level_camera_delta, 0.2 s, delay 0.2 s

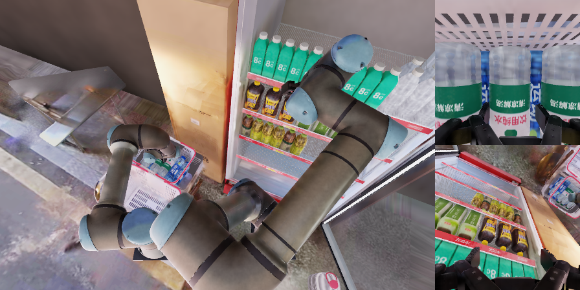R 275 579 561, 0 88 48, -100 0 0, 87. L -415 1528 831, -1 100 0, -86 -1 51, 67. Camera 1009, 0 85 53, 100 0 0

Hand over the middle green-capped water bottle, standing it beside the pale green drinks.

L501514497499499499460
